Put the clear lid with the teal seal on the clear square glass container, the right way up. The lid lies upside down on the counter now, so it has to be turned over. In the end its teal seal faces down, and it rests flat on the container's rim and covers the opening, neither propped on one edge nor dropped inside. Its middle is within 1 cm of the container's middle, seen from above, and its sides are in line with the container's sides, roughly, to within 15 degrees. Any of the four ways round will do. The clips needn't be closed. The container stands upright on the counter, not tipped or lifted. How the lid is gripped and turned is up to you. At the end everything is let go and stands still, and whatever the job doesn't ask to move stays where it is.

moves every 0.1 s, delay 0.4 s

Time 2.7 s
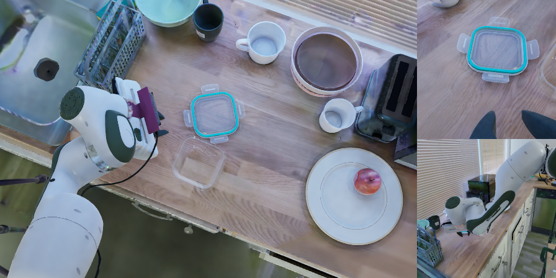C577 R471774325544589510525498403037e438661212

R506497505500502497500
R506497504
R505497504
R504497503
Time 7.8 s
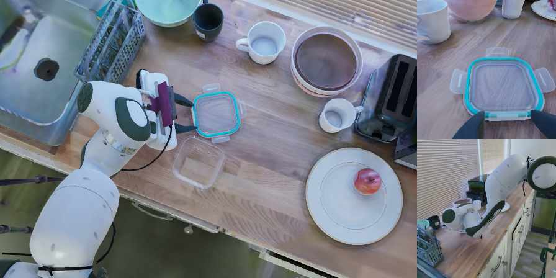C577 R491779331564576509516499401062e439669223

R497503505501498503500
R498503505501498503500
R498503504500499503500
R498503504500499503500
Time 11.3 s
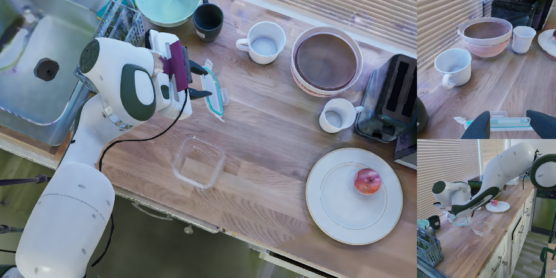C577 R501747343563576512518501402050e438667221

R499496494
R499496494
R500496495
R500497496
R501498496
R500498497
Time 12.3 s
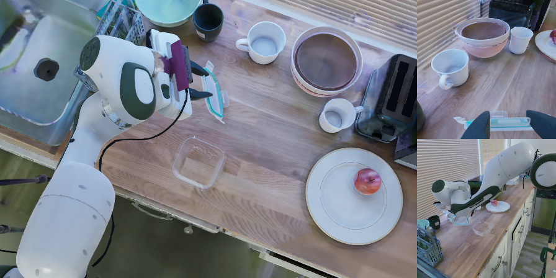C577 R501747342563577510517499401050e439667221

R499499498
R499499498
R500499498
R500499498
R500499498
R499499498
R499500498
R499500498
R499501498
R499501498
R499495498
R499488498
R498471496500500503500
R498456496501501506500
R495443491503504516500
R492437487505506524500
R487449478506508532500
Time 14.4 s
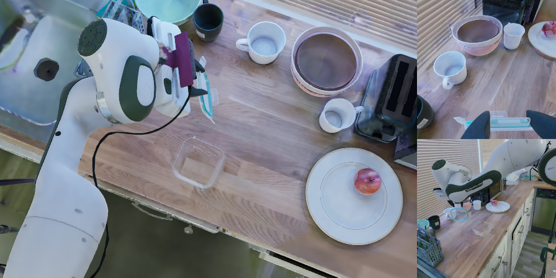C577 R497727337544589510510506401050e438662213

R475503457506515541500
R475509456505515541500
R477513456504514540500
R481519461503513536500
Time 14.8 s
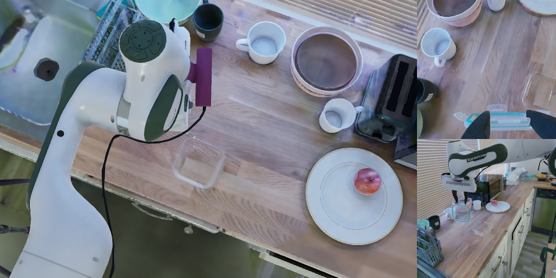C577 R490722327510599512496513401050e439659206

R484524465502512534500
R488524473501511529500
R491523479501509526500
R494519484501508522500
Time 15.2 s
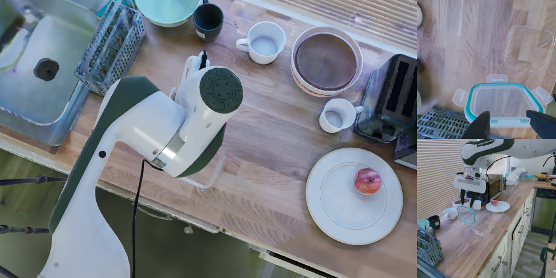C577 R481724314463591520476511404050e440656199

R497516489500507518500
R501513493499505513500
R503511496498504509500
R505509499498503505500
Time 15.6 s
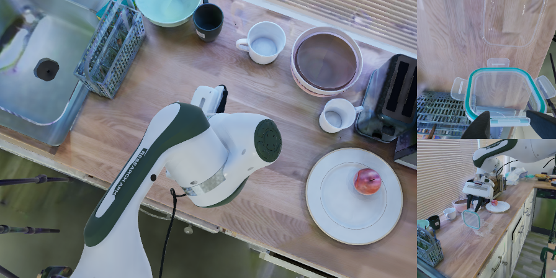C577 R476730306440576526466505406050e442656196

R506507500498503503500
R507506500498503502500
R507506499498503501500
R508506499498503501500
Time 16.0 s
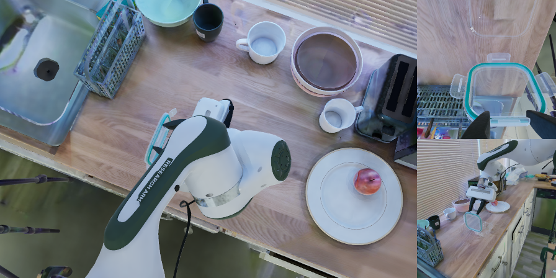C577 R474732305433568528464502407050e443656196

R508506499497503501500
R508506499497503501500
R508506499497503501500
R508506499497503501500
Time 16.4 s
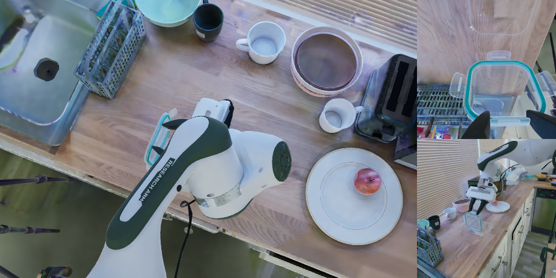C577 R474732305432568528464502407050e444657197

R508506499497503501500
R507506499498502501500
R505504500498502501500
R502502501
hold
R500499502
R500499502
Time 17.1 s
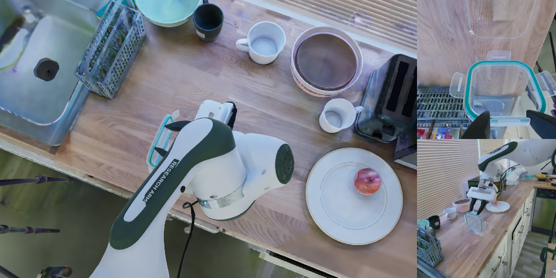C577 R476733304432568528462501407050e444657197

R500499502
R500499502
R500499502
R500499502
R500499502
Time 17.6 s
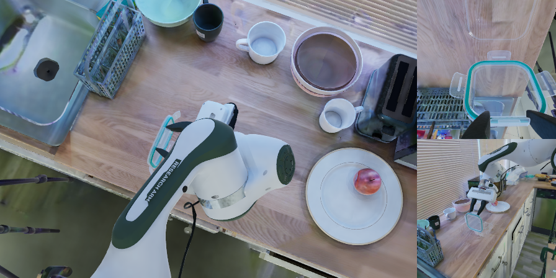C577 R476734304432568528462500408050e445657197

hold
hold
hold
hold
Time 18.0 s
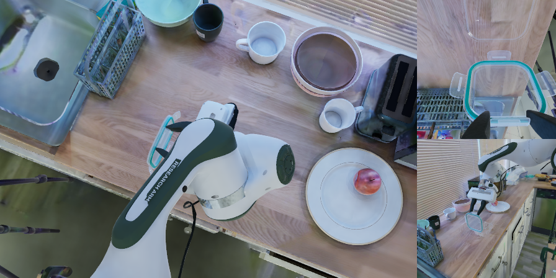C577 R476734304432568528461500408050e445657197

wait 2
R500506501500500500509
R499512503
R497519504500501500500
R497524506
R501527504
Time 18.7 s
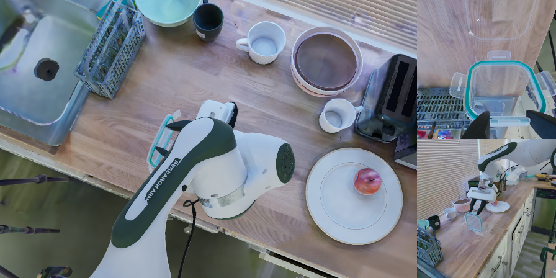C577 R476733305432568528461500408050e445657198

R505527500
R514521494
R520514490502501498500
R526507487503500498500
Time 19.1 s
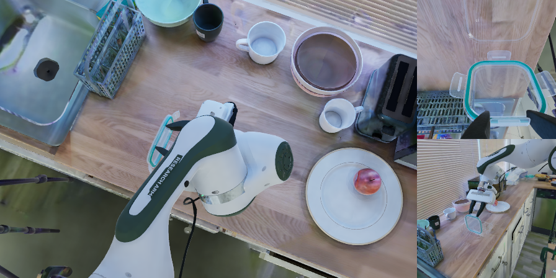C577 R476739306431567527461498408050e446658199

R528503486503500498500
R529502486502499498500
R528502485
R533506483501497499500
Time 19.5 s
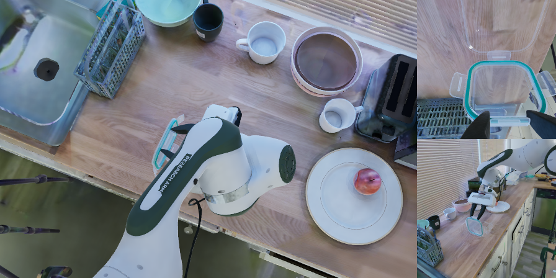C577 R480744304432567528460497409050e449659201

R538510479500497498500
R542516477500497498500
R543521477500496498500
R541527478500496499500
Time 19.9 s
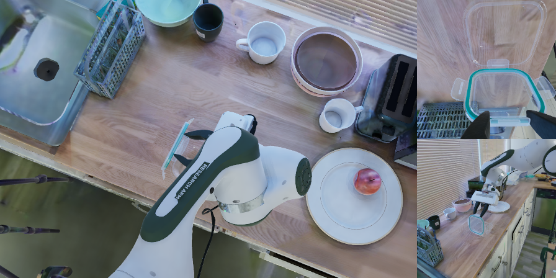C577 R487743302432567531458499409050e451660200

R538531480500496499500
R533536483500496499500
R529540484500496499500
R520529488500496498500
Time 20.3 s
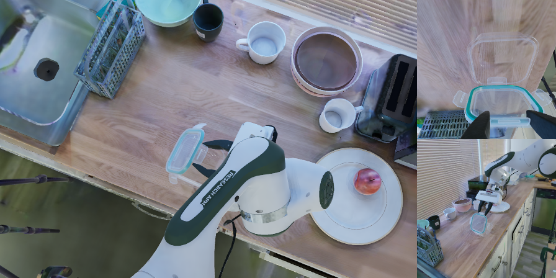C577 R500748296433567531457499410050e457664202

R515529490500496498500
R513527492500496497500
R512526493501497497500
R511526493501497497500
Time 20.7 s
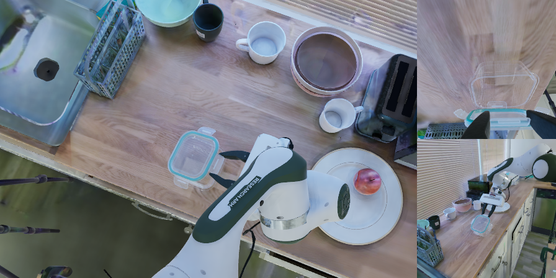C577 R509759292432566531457498410050e463668205

R510525493500498496500
R509521494500498496500
R508518494500498496500
R508516494501498496500
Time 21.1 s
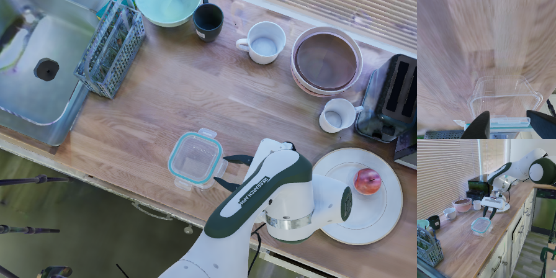C577 R510765291431566530459498409050e467671207

R507512494501498496500
R507512494501498496500
R506512494501498496500
R506512494501498496500
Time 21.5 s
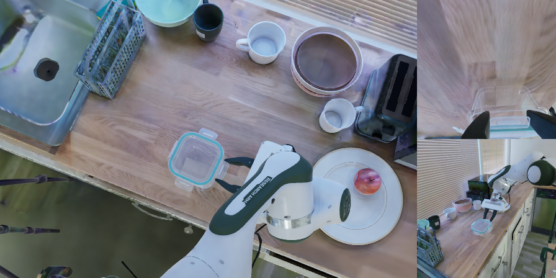C577 R511770291431566530459498409050e468673208

R505513494501498496500
R505511494500498497500
R505509495500498496500
R505508495501498496500
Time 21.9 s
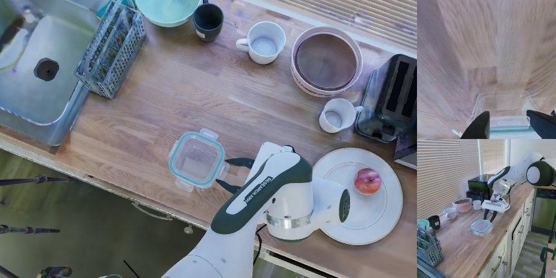C577 R512772291431566530459498409050e469674208

R505506495501498496500
R505506495501498496500
R505506495501498496500
R505506495501498496500
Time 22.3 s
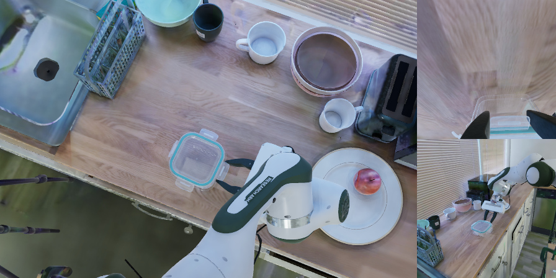C577 R511773291431566530459498409050e470674208

R505506495501498496500
R505506495500498496500
R505506495500498496500
R504505495500498497500
R503504496
R502504496
R502504496
R502504496
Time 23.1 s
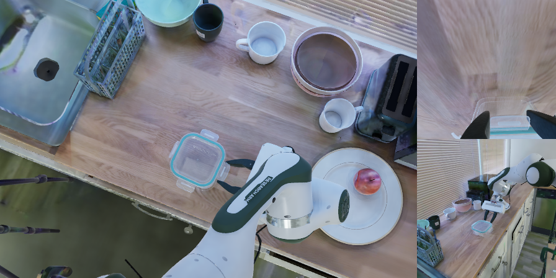C577 R512774290432567529459498409050e470674208

R502504496
R502504496
R502503496
R502503496
R501503496
R501503497
R500503497
R500503498
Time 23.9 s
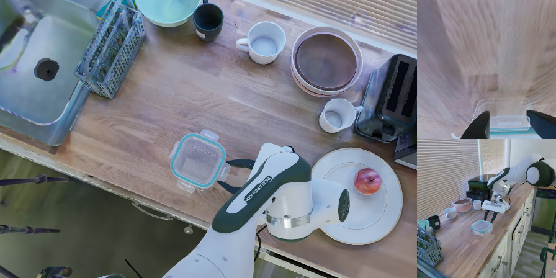C577 R513774290432567529460499408050e470674208

R500503498
R500503498
R500503498
R500503498
R500503498
R500502498
R499502498
R499502498
R499502498
R499502498500500500516
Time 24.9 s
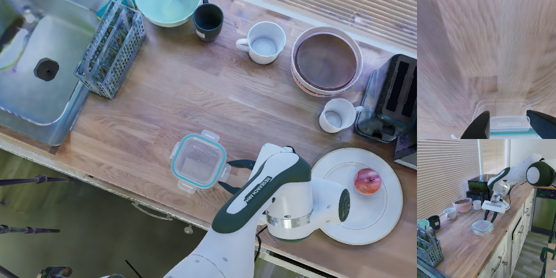C577 R513774290433568529461500408050e470674208

R499502498500500500516
R497499500501501501509
R496496502
R496495502
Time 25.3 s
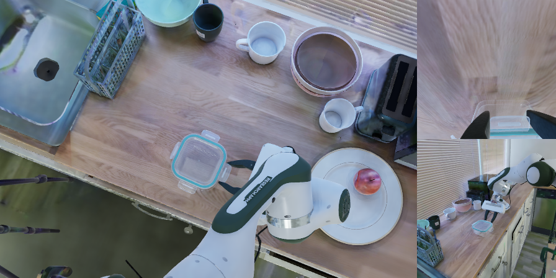C577 R513774290433568528461500408054e470675208

R496494503
R496494503
R498490502501501502520
R501487500501500502521
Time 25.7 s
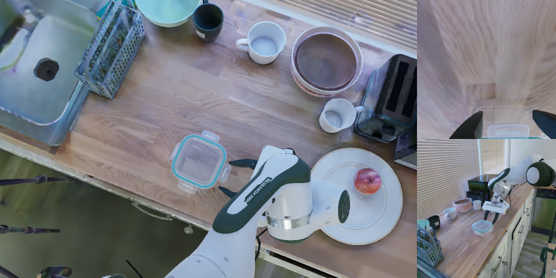C577 R514776289433569528461499408066e470675208

R508477497501500502510
R515468495
R519456492
R521449491
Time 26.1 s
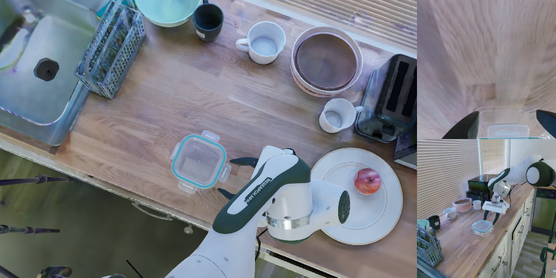C577 R514776289433569528460499408085e470675208

R518450492
R513453494
R505465497499501503500
R499476499498501503500
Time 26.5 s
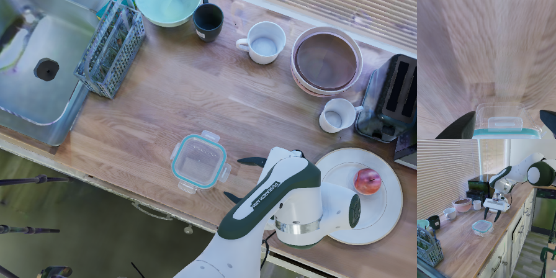C577 R520769286434569529461501408086e471675206

R495484500498500503500
R493487501498500503500
R493487501498500503500
R493487501498500503500
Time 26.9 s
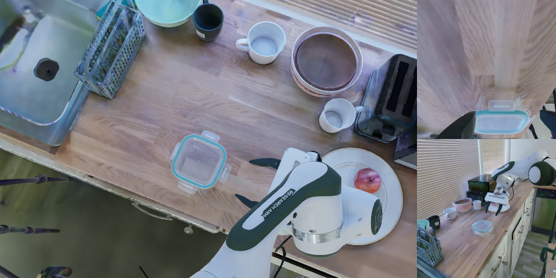C577 R525761285434569530460502408086e472675204

R493487501499500503500
R493487502499500503500
R493487502499500503500
R493487502499500503500
R493487502499500503500
R493487502499500503500
R495488502
R497491502
R498494502
R498496501
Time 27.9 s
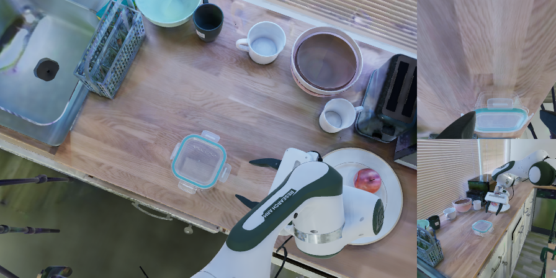C577 R525760284433569529461501408086e473675204

R498497501
R499498501
R499498501
R499498501
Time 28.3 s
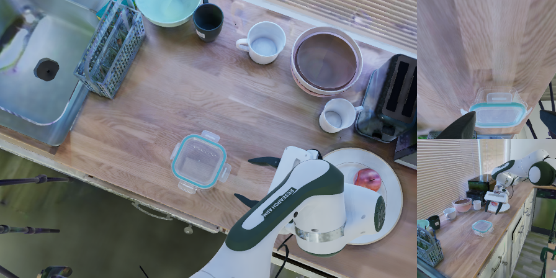C577 R524758285433568528461500408086e472675205

R499498501
R499498501
R499498501
R499497501
R499498501
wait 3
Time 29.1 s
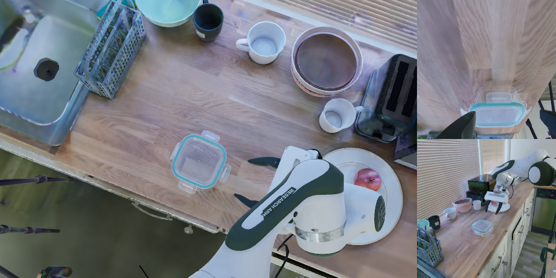C577 R524758285433568528461500408086e472675205

hold
hold
hold
hold
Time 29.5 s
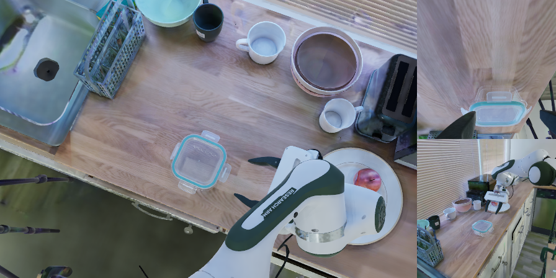C577 R524757285433568529461500408086e472675205

hold
hold
hold
hold
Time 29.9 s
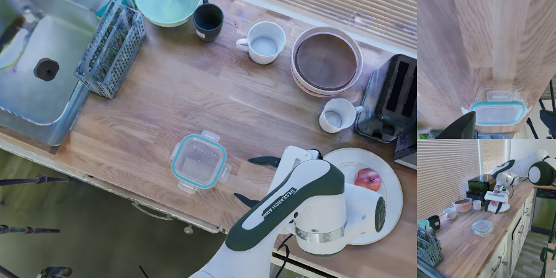C577 R524757285432568529461500408086e472675205

hold
hold
hold
hold
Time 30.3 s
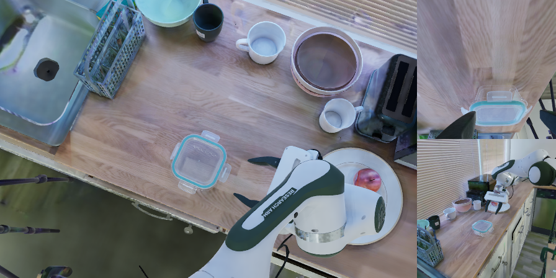C577 R524757285432568529461500408086e472675205

done
